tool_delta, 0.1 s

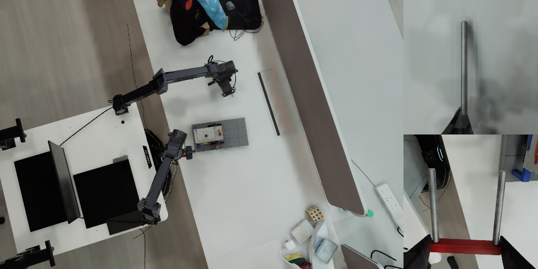R -110 1294 20, 7 100 -7, 99 -7 9, 67. L 128 1437 421, 34 94 2, -87 32 -37, 6. Camera 1469, 0 100 9, 100 0 0

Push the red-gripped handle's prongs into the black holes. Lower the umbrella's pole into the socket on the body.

R520473485499504562459 L500500500500500500494
